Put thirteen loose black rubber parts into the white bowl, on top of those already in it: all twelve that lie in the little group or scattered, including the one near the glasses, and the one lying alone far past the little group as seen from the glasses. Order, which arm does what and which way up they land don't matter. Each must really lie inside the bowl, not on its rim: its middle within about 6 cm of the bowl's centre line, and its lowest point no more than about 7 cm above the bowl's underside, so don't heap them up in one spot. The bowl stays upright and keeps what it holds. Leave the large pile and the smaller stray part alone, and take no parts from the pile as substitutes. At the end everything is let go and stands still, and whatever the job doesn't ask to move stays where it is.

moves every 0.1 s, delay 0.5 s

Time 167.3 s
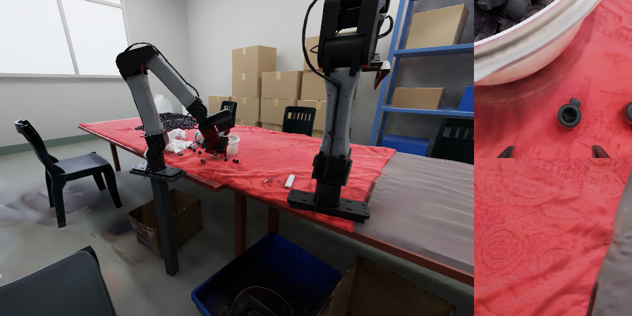C520 R599507436522588543591498458098 L481576469522577560593502463036

hold
hold
L503506503
L506510506
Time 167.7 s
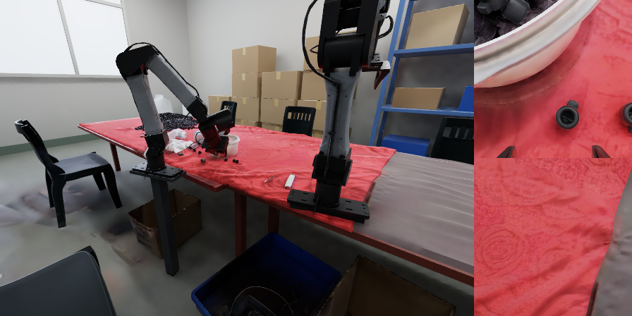C520 R599507436522588543591498458098 L481576469522577560593502463036

L508513508
L509512509
L508510508
L507509507
L506509506
L504511505
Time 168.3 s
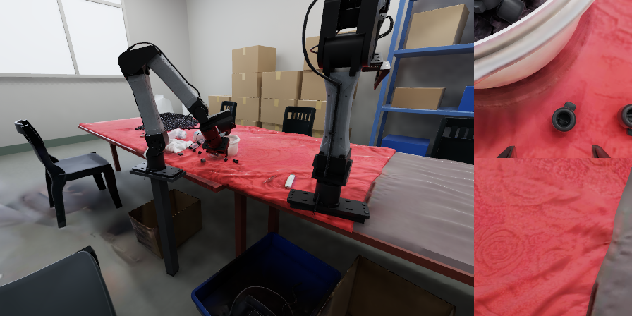C520 R599507436522588543591498458098 L482578470521577560593503463036

L503512504
L502510502498502499491
L500508500498502500491
L498508499497502500495
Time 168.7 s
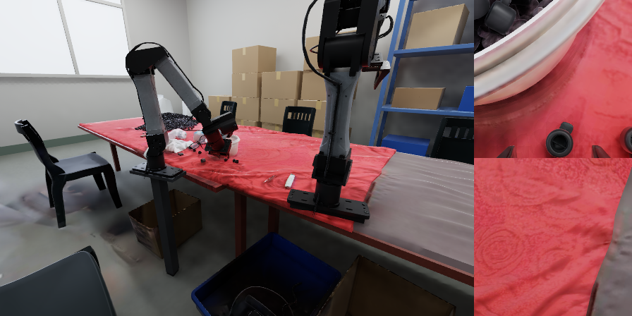C520 R599507436522588543591498458098 L484580473521576561593503464036

L497508498497501501500
L496508498497501501500
L496508498497501501500
L496508498498501501472
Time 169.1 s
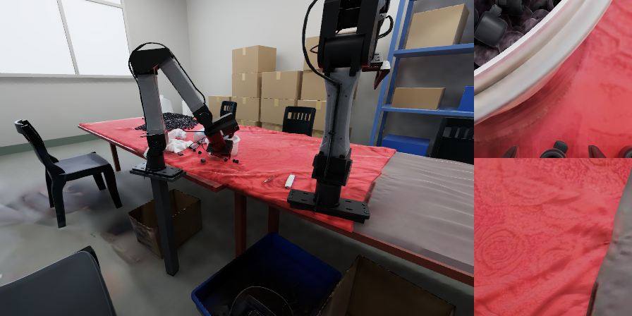C520 R599507436522588543591498458098 L486580474522575562593502464028

L497507499498501501472
L499504499499501501488
L499504499499501501488
L499504499499500501488
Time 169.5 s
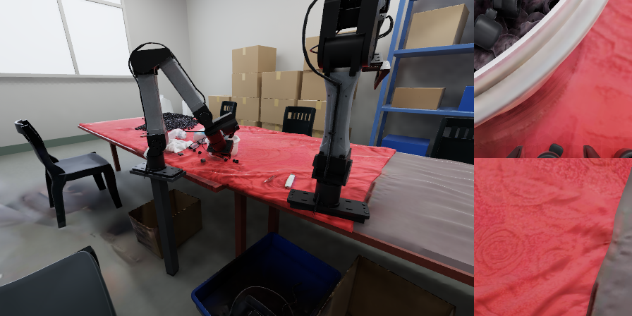C520 R599507436522588543591498458098 L486581474523576561593501464028

L499504499
L499503499
L498504499
L498504499
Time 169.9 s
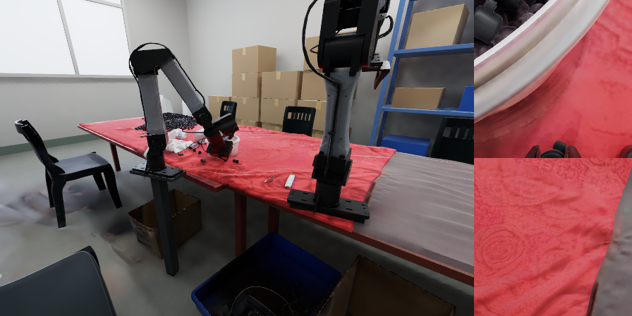C520 R599507436522588543591498458098 L485582474523576561593501463013

L499503499
L498493495
L497483491499501501490
L496462485498504501490
L498441481498506500490
L501427491498507499490
L495427500497508502490
L488449516497508507490
L485468527497508509490
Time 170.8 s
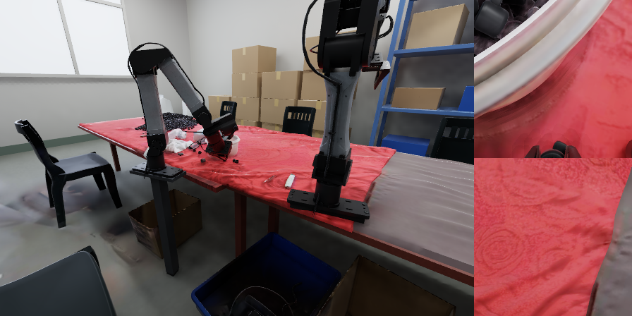C520 R599507436522588543591498458098 L483580473521578559592504462013

L488480532497510508490
L495488534498512506490
L503491536499513502490
L509495538499513500490
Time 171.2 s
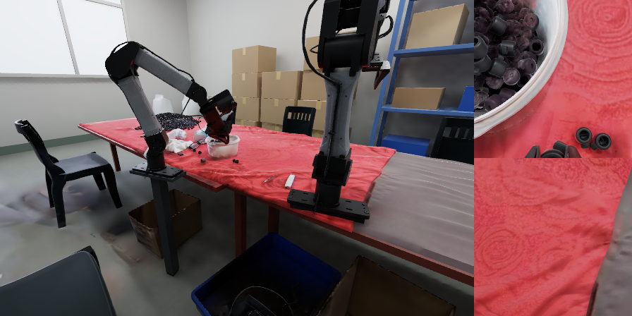C520 R599507436522588543591498458098 L486556473531577556590496456013

L513493526500512498490
L516498524501512496490
L517504526502512495490
L515510529502510495490
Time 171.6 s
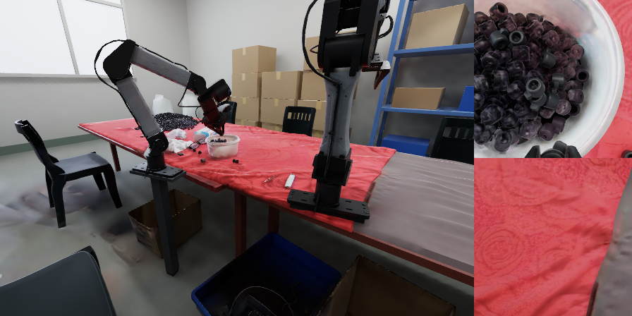C520 R599507436522588543591498458098 L480555486525582552588503453013

L512517524502509496490
L512521515502509496490
L511518509503508496490
L511512507503505496490
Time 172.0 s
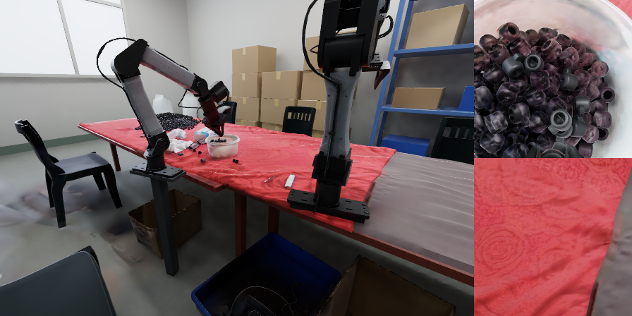C520 R599507436522588543591498458098 L480559494527584547584503446013

L511501506504503495514
L508499505503501496510
L506499504502501497507
L505497503
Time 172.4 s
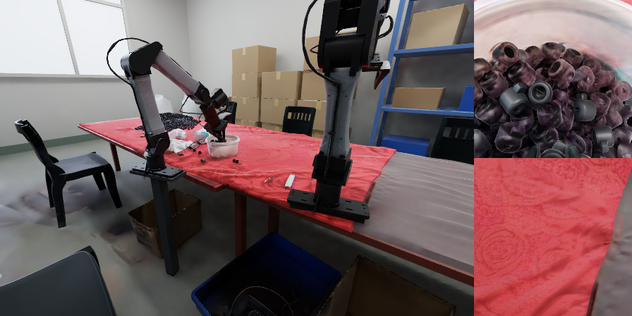C520 R599507436522588543591498458098 L481569499529585543581502441013

L504496502
L504496502
L503497502
L499488500
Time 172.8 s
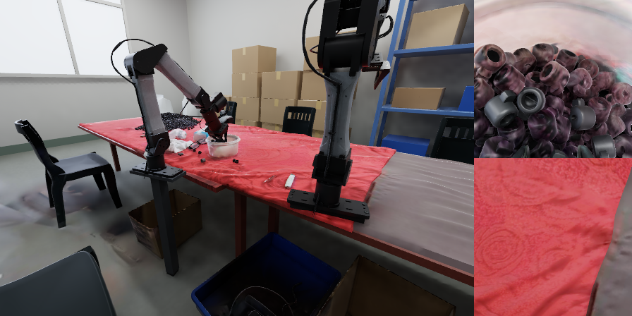C520 R599507436522588543591498458098 L482570500532584544579502439023

L494480499
L477469494500504501500
L463459490499507501500
L456463488499508502514
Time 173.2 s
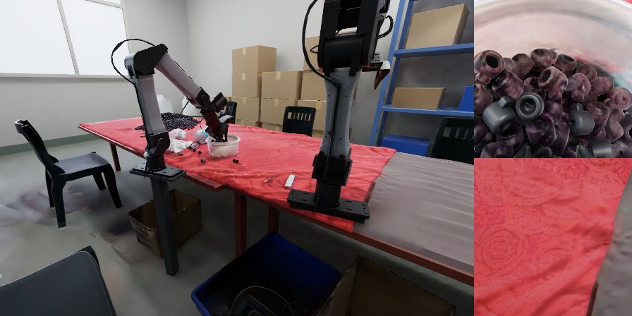C520 R599507436522588543591498458098 L483570501533583545579501439022

L456474484497510503514
L460486480495511504508
L459496479494512505500
L459501478495513504500
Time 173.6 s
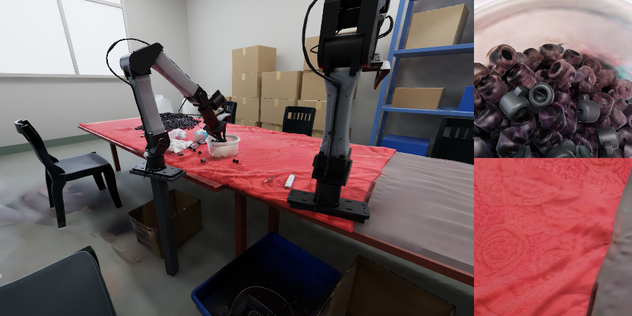C520 R599507436522588543591498458098 L477563500534583545579501438022

L460506478495513503500
L466518480494514503500
L474526484495514502500
L481529487495514501500
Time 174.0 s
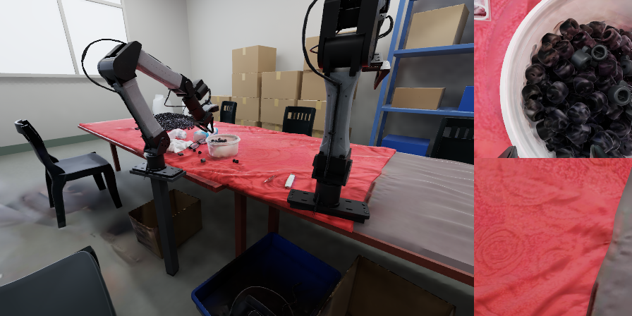C520 R599507436522588543591498458098 L462556499535583543576502435036

L491520490497512500500
L502515498500511499500
L509512503501510499500
L509514504501507499500
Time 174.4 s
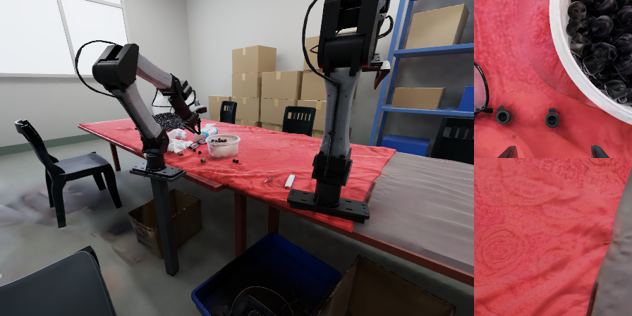C520 R599507436522588543591498458098 L448560496534586538572502431036

L508513504500505499500
L508509503501504498500
L508507503501504498500
L508506502501504498500
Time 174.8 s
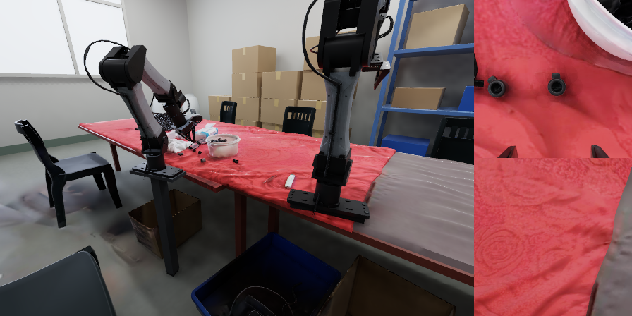C520 R599507436522588543591498458098 L445568494535588531566501425036

L508506501500504498500
L508506500500504498500
L508506499499504498500
L507503498500503498500
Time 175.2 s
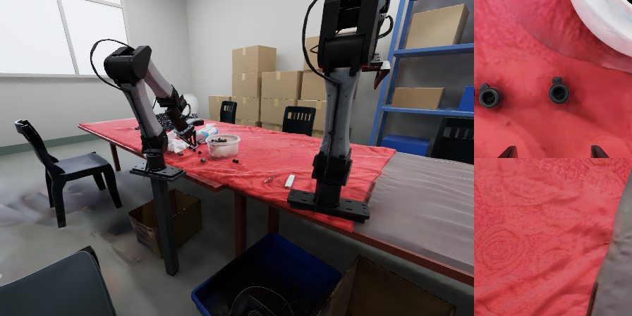C520 R599507436522588543591498458098 L446572496535589530564501423036

L506501498500503498500
L506499497500502498500
L506499497
L506499496
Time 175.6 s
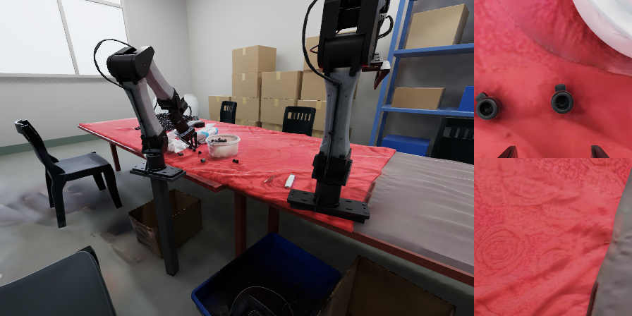C520 R599507436522588543591498458098 L446575497536588530562501422036

L505499496498502498500
L504499496
L503499497
L502499498
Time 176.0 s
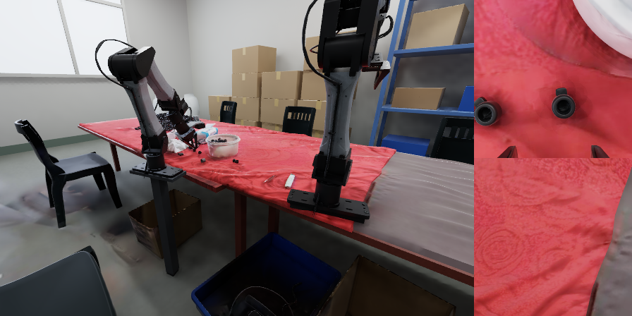C520 R599507436522588543591498458098 L447575498536588531562502421036

L501499498
hold
hold
L500499502
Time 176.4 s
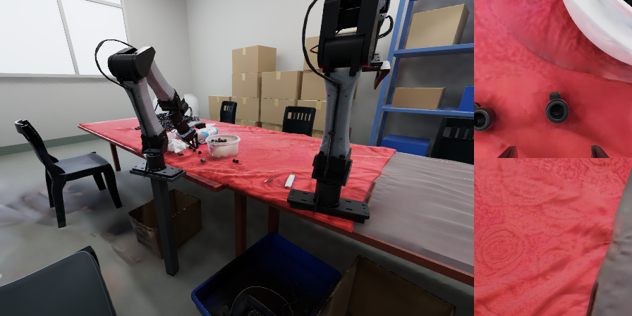C520 R599507436522588543591498458098 L448575497538588530561501421036

L500498502
L500498503
L500498503
L500498503
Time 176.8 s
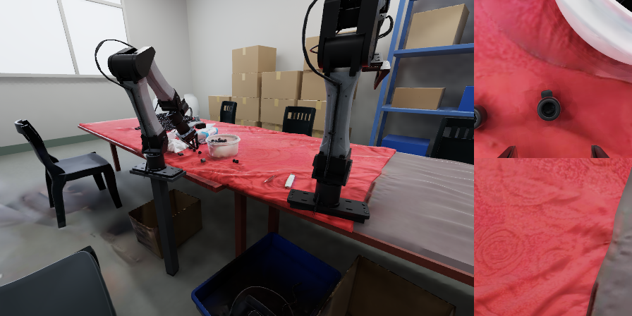C520 R599507436522588543591498458098 L448575496538588528560499420036

L500499502
hold
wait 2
L503506504501502500500
L505511507501505500500
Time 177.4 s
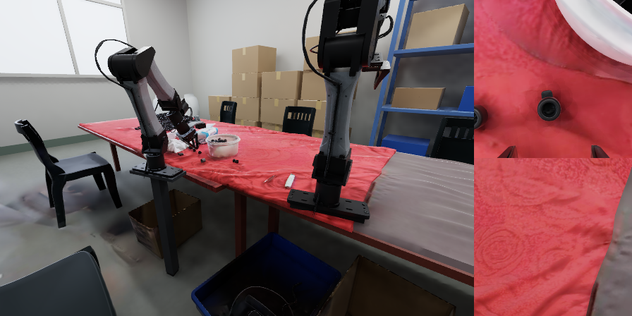C520 R599507436522588543591498458098 L448575496538588528560499420036

L507513509501506500500
L508511510502507500500
L508506510503505500500
L507505509504503499500
L506505507504502499500
L506506506503501499500
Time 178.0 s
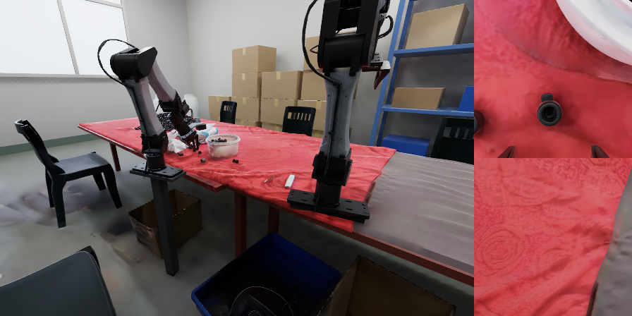C520 R599507436522588543591498458098 L448579497538589525559498419036

L505508503
L503508500500501500491
L501506499500500500491
L501504498500500500495
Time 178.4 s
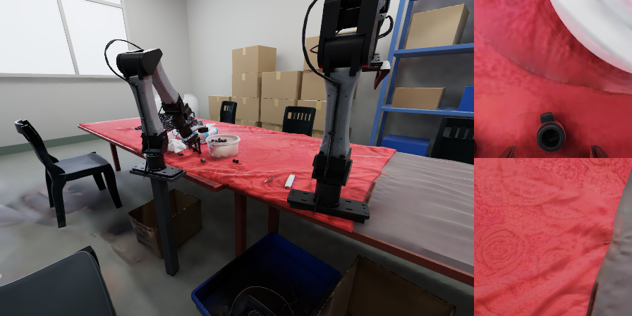C520 R599507436522588543591498458098 L450581499539588525556499417036

L500503497
L500504497
L500504496
L500504496499500500473
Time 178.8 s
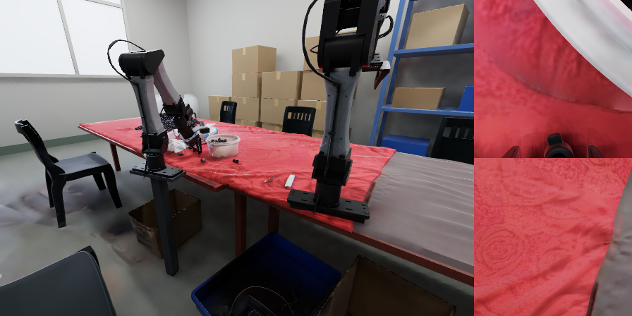C520 R599507436522588543591498458098 L452582501540588526555500416028

L500505496499500501473
L499504497499499501488
L499503498499499500488
L499503497499500501488
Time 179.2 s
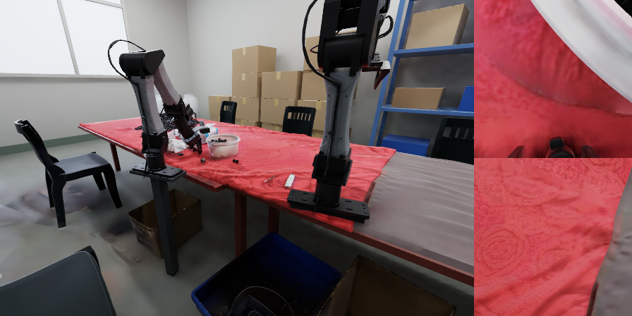C520 R599507436522588543591498458098 L452582501540588527555501416028

L499503497
L499503497
L499503498
L499503498
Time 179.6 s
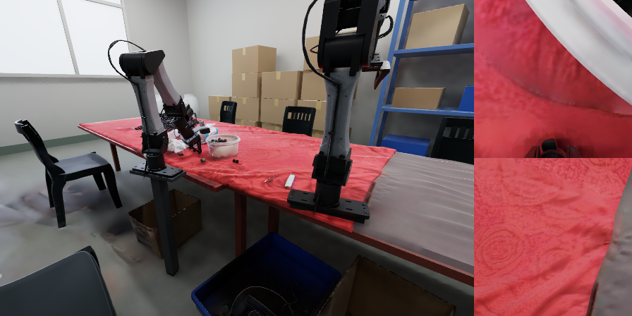C520 R599507436522588543591498458098 L452582501540588527555500416013

L499503497
L496493496499499501490
L493483496499498501490
L491466494498490504490
L489449496497483506490
L495438500497478507490
L499438499495474508490
L508448494492472509490
L514455491491470511490
L520468494492469511490
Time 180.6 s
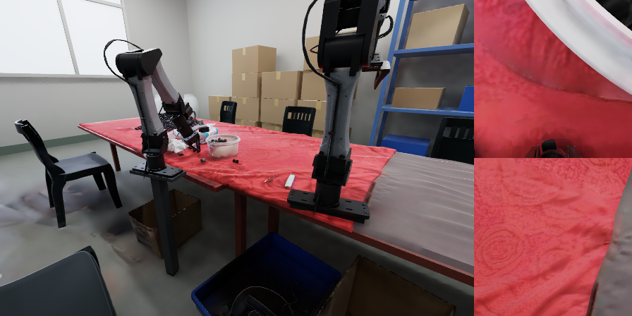C520 R599507436522588543591498458098 L451576499537589527559500419013

L522479498493469511490
L514489500495472509490
L514498503497472509490
L518503505499473508490
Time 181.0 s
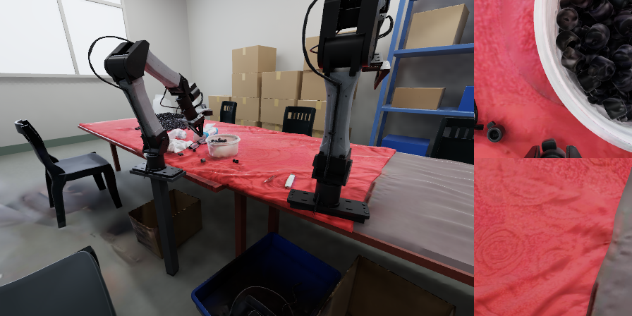C520 R599507436522588543591498458098 L458557499527591531573502431013

L519504507500476508490
L517512507501476507490
L513518509501475507490
L507514509502480506490
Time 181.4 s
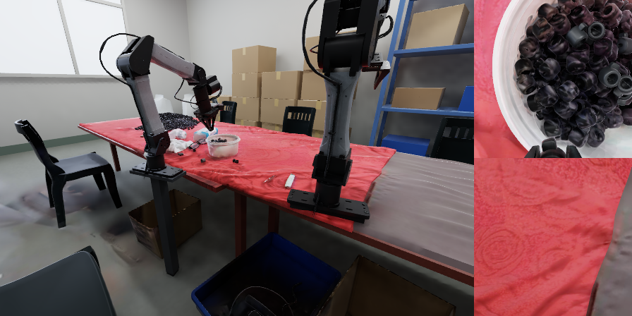C520 R599507436522588543591498458098 L469554497513595528585503448013

L504515509503482505490
L502514510504483504490
L501511511505487503490
L500510510504492502490
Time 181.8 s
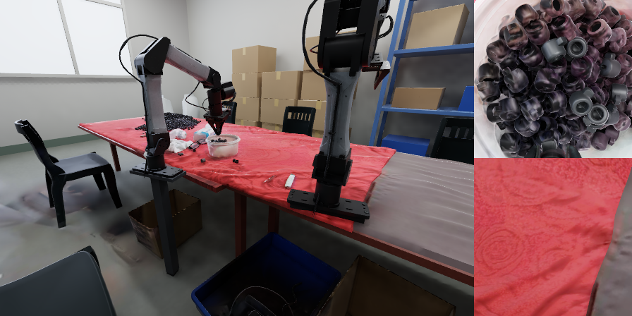C520 R599507436522588543591498458098 L477561497500597525593508465013

L498509510503495502514
L498509509503497502510
L499509509503497502507
L495502506502498502500
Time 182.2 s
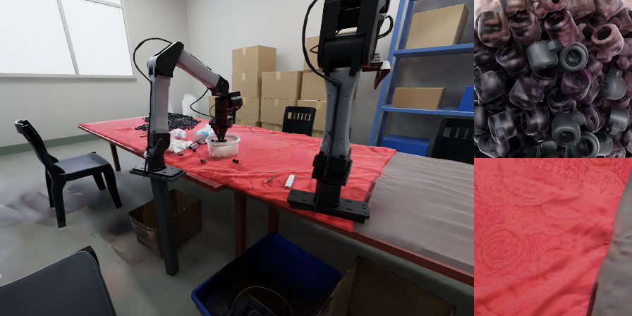C520 R599507436522588543591498458098 L479567497493597523597512478013

L493498505502498503500
L492498504502498503500
L493498504502498503500
L492489504501498503500
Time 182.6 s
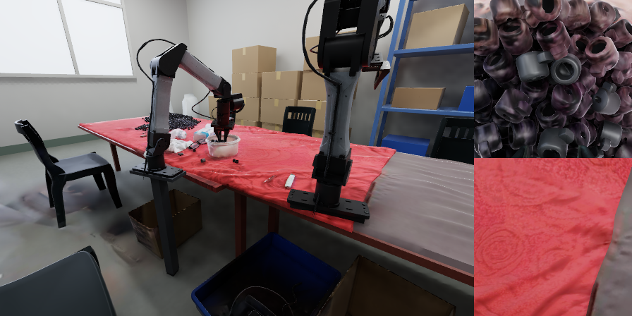C520 R599507436522588543591498458098 L480570498493597524597511481023

L491481503
L480466506497493499500
L471453510495488496500
L461454511494486495515
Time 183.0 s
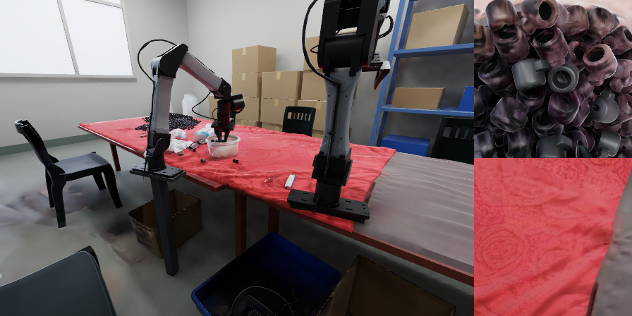C520 R599507436522588543591498458098 L480570499493596526598512482022

L458461507494487494515
L463473501493491494508
L465485500492492494500
L466491503492492493500
